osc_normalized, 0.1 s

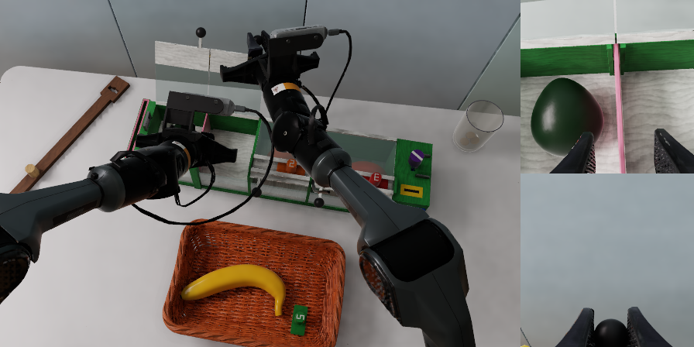R 592 41 215, 88 41 -23, 39 -91 -14, 18. L 434 129 123, 59 -3 -80, -5 -100 -1, 29. Camera 20 -35 939, 41 5 -91, 12 -99 0

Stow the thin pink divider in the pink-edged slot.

[-0.002, 0.000, 0.001, 0.000, 0.000, 0.000, 0.78, 0.008, 0.001, -0.014, -0.011, -0.001, -0.003, 0.59]
